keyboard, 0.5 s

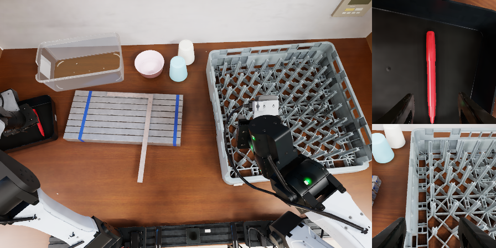R 171 548 234, -3 58 81, 100 -1 4, 47. L -546 716 300, -22 89 41, 86 -2 50, 40. Camera 795, 0 93 37, 100 0 0

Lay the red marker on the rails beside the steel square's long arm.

-
